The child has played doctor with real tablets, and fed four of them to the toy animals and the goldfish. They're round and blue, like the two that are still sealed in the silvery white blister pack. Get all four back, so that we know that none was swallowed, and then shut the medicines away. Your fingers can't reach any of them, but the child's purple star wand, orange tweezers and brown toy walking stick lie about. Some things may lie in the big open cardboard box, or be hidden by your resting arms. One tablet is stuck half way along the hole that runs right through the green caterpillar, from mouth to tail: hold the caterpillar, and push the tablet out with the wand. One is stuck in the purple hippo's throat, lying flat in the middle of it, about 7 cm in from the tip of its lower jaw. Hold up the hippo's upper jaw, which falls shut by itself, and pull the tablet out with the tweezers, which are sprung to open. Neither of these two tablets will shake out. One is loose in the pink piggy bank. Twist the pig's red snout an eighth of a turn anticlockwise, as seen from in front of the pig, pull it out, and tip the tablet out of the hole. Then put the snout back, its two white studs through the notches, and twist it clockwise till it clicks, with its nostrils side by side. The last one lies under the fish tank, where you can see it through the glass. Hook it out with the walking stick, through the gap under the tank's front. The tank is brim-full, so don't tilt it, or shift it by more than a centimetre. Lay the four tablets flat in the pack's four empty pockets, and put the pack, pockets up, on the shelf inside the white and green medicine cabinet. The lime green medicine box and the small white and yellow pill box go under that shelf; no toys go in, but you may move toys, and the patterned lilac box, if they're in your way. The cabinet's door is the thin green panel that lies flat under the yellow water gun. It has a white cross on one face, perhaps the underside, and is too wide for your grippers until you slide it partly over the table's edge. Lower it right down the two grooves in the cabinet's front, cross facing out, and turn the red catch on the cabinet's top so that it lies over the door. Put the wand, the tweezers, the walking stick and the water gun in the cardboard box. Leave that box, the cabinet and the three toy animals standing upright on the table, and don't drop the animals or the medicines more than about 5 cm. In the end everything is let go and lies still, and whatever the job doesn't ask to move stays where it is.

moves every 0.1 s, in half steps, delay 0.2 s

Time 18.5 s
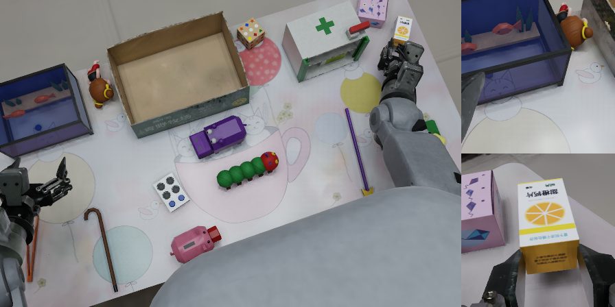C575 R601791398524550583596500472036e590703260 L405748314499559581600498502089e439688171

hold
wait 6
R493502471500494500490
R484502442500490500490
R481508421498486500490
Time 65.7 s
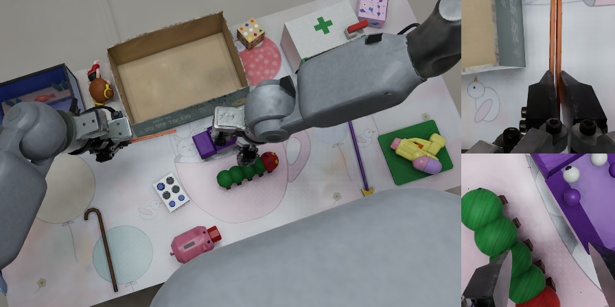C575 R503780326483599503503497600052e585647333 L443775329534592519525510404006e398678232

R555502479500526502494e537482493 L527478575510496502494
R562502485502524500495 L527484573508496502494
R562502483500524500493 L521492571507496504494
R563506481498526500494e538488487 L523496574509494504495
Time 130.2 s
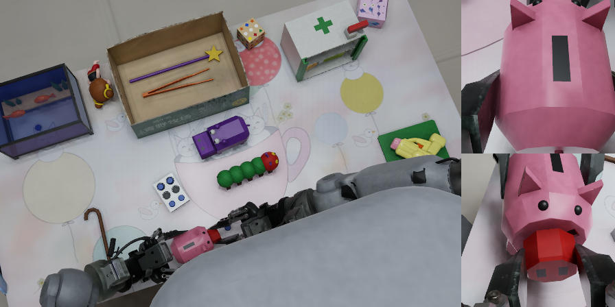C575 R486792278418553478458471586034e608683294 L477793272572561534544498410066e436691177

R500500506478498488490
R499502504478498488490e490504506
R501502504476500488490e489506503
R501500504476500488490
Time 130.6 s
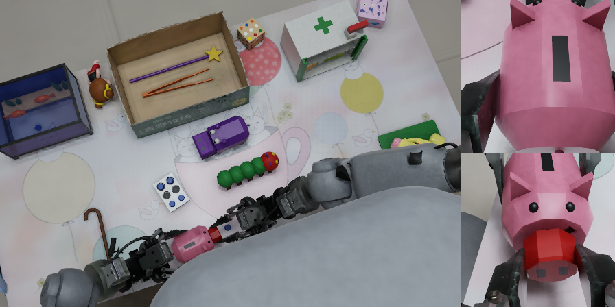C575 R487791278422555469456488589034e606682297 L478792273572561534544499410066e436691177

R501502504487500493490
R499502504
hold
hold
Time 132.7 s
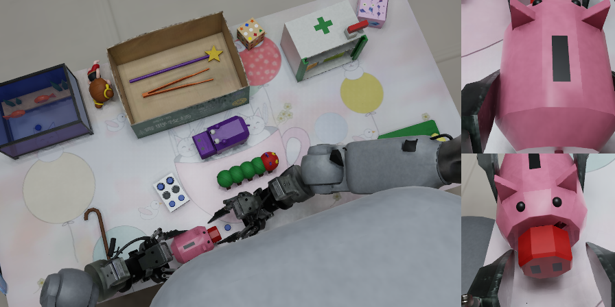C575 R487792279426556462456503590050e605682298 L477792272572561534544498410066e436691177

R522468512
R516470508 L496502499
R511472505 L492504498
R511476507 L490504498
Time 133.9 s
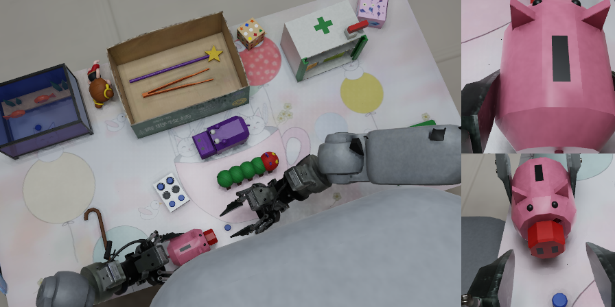C575 R494782282426556462456503590050e613675299 L474795271572561533544498410066e435691177

R498496500 L501502502500500500514
R498496500 L504502499500500500506
R498496500 L504502499
R498496500 L504502499
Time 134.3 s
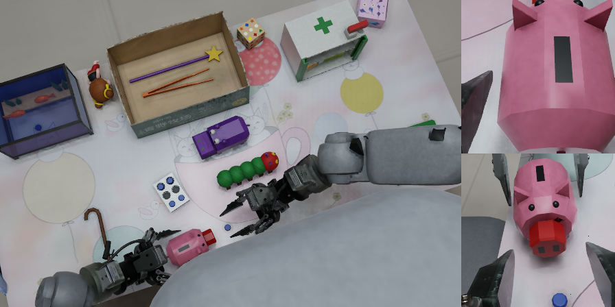C575 R494782282426556462456503590050e613675299 L474795272571561534544499410080e435691178

L505502497
L505500497
L505500497
L503502497
L503502497
L503502497
L503502497
L503502497
L503502497
L503502497
L503502497
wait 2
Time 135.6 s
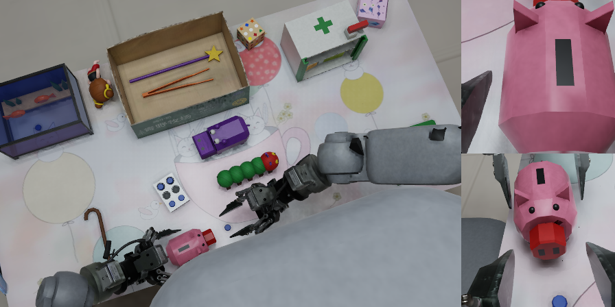C575 R494782282426555461455503589050e613675299 L474795272571561534544500410080e435691177

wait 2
R502508500502512490494 L491478496
R504516501502526482494 L480456491
R505514489502528482490 L471446491
R506512485500524484493 L472450495
R503508488499518487500 L483462496
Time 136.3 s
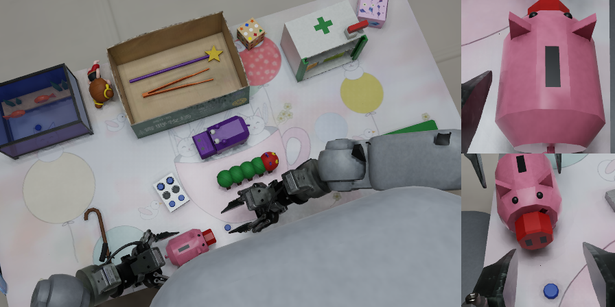C575 R494784284427562472467504594045e615675298 L473790270572561534544499410080e434689175

R504512493501520486493 L490480500
R505516495502526482494 L496492501
R505516487503528480491 L498496501
R503514486503530480494 L496498501
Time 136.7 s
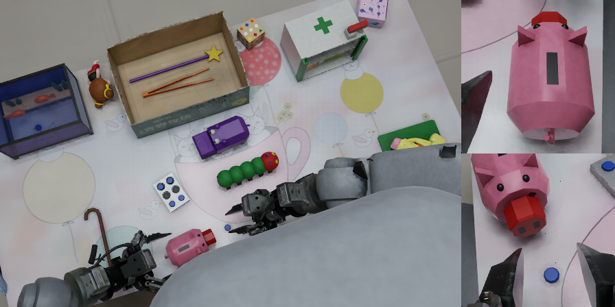C575 R496788284432572487486505599035e617676293 L470784269571561534544499410080e431685172

R500512484500526482495
R498512483500524485500
R496508491501518488500e494524467
R501510488501518488500
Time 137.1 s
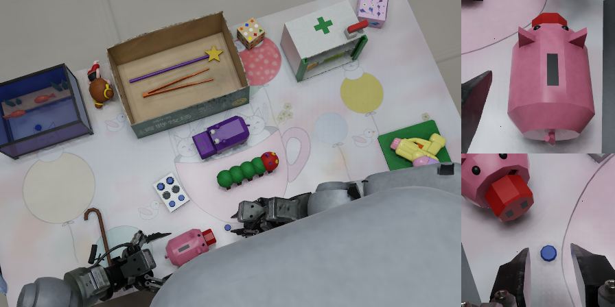C575 R497791284442581501506503600029e617679288 L470784269571561534544499410080e431685171

R500512494501522486500
R499512487499520487500
R495504488499510496500
R498500491e496502501
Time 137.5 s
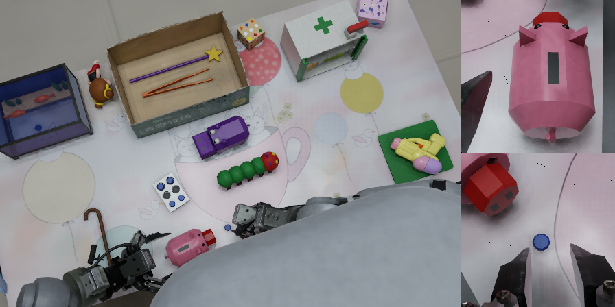C575 R498793284451587510520500598028e615683283 L470784269571561534544499410080e431685171

R501502496e498498508
R501502496
hold
R501502496
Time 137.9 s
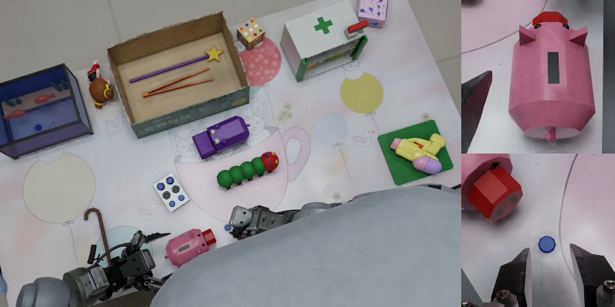C575 R497793283451587510521500598028e614685282 L470784269571561534544499410080e431685171

R501502496
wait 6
R492528500
R487548503
R489548501
R493536502
R491532502
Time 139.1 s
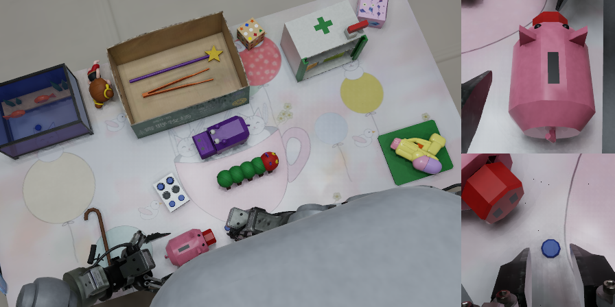C575 R495800283451587510521500598028e611687282 L470784269571561534544499410080e431685171

R493522502500500500488
R498512501500500500488
R500504502500500500475e497498512
R500500500500498500481e497496512
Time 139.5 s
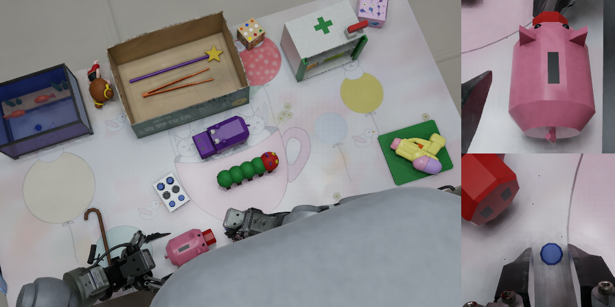C575 R494804283451587510521500598019e608689282 L470784269571561534544499410080e431685171

R500500502500498500487
R502500500500500500487
R502500500500500500487
R502476500
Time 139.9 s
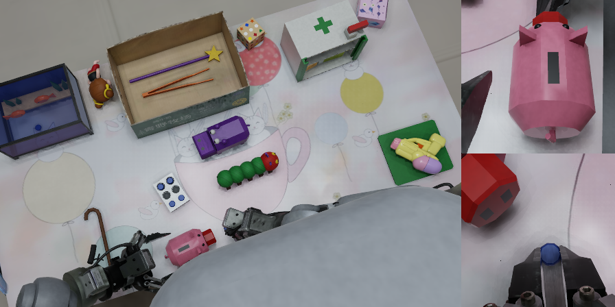C575 R494804283451587510521501598014e608689283 L470784269571561534544499410080e431685171

R502452500
R499460504
R497480505
R501496504
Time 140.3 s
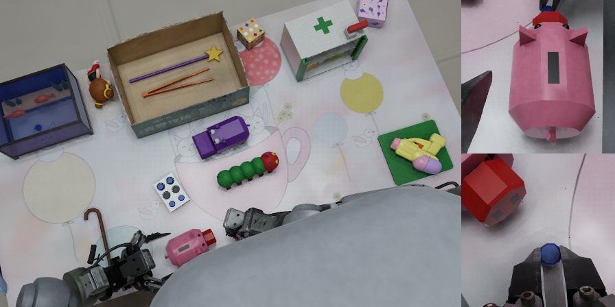C575 R494799282451587509520501598014e609688283 L470784269571561534544499410080e431685171

R501498504
R501498504
R501498504
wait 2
R476494521500508500490 L491502496498490501493
R453490538500518500490 L482504491496480501493
R433484545501522502490 L481504485496476501494
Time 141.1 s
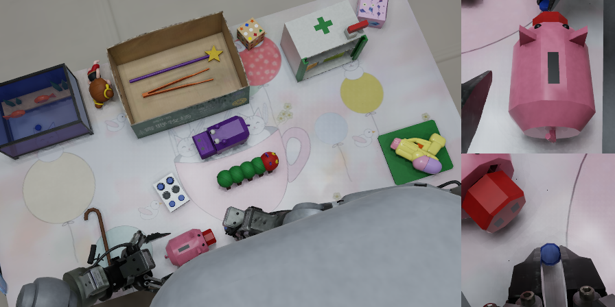C575 R494798283452587510521501598014e609688283 L469784269571561535545499411080e431685171

R454490528500514502490 L491504487498484500500
R456492526500512500490e465516510 L490502489498484500490
R454492536500518500490e454518511 L484504492496478501490
R434484543501518502490 L481506485496474501492
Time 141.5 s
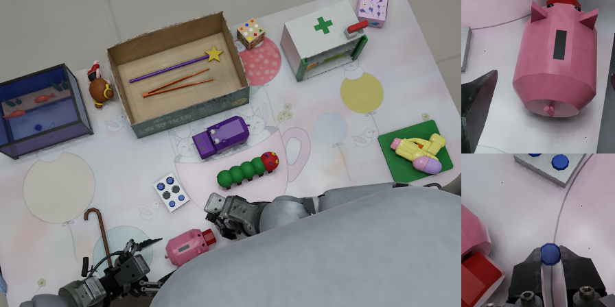C575 R484795291453587516533501594014e603692282 L465785268565563543556498417073e434682166

R454490528500512500490 L490502489498484500500
R454490534500514500490 L489504487496484499491
R451492541500518500490e447514514 L482504489496478501491
R437486546500520502490e435516519 L482506483496476501493
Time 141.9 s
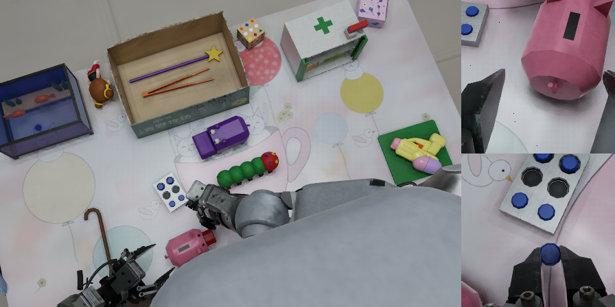C575 R475793298456587522544501590014e593696283 L461785266557564551568497427063e439680161

R454488534502512500490 L491502487498484500500
R478496513 L483504487498476501490
R498502501e492492525 L471506484496466501490
Re494488533 L469508474494462500484
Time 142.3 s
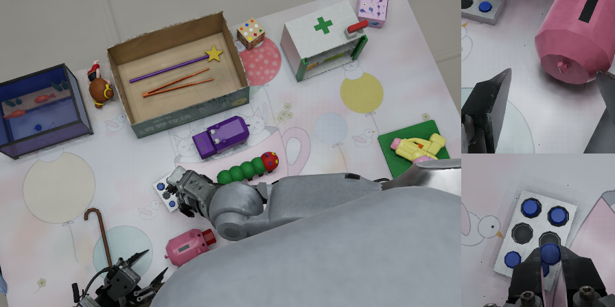C575 R466791304457587526553501585014e585698285 L456786265548566558579497438055e445677157

L465508477493462502488
L466508479494460500484
L466508479494460500488
Re493488529 L467508477493462502487e537480483
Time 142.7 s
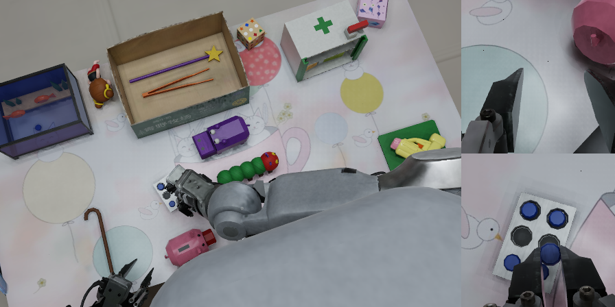C575 R466791304457587526553501585014e584697289 L449788261530568567593496462037e455674152

Re491484535 L466506479495462503492e529478483
R499500504 L470508478496464501495
L475510477494462500500
L470508478494464500500
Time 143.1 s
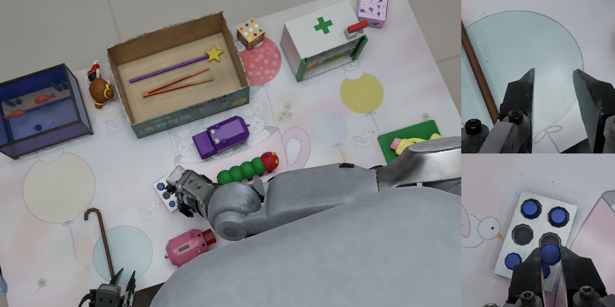C575 R466791304457587526553501585014e584695293 L441790257510571570599497489025e463671150

Re492490523 L475504483496470501500e503484488
Re491486527 L477504484496476501500e481482487
L499504489496490499500
L502502492498490500500
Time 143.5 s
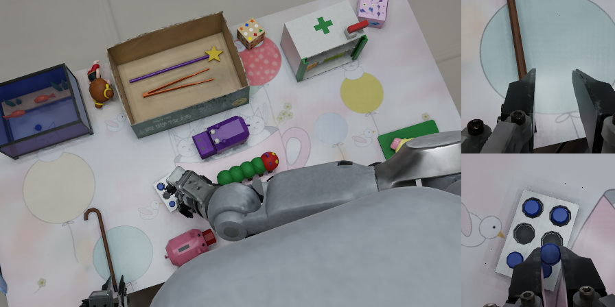C575 R466791304457587526553501585014e583694295 L434791254493573568599498512025e468669149

L494502492498488500500e487492495
Re496490517 L493504488498486500500e479490493
Re493488521 L495504488498488501500
L499504489498488500500
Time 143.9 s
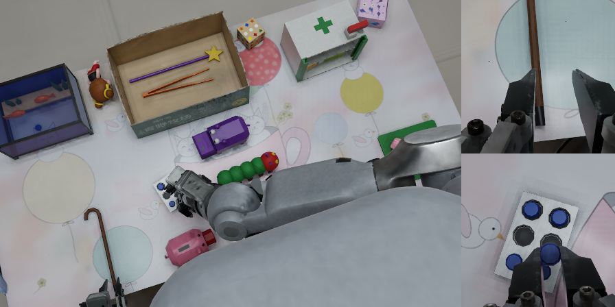C575 R466791304457587525554501584014e582693297 L431791253487574566598499520025e466668148

L500504494498490500500e488494497
L500502494498494500500e481494495
L509502496
L509502496
